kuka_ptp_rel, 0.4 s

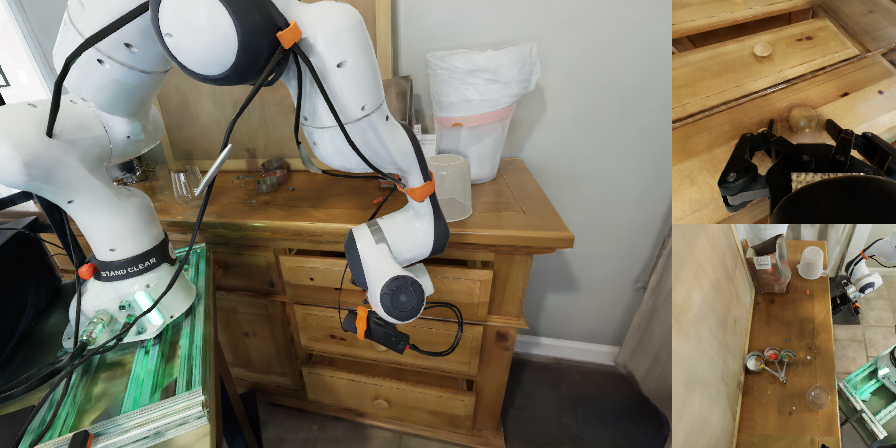R joints -40 54 19 -121 67 139 -135, 471 3 -182, 22 78 -59, -75 52 40, 87. Camera 207 -601 352, 25 85 -46, 94 -33 -10

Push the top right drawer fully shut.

PTP_REL {A1 0.43, A2 0.27, A3 0.50, A4 0.28, A5 0.65, A6 0.63, A7 0.04}
GRIP(87.4)
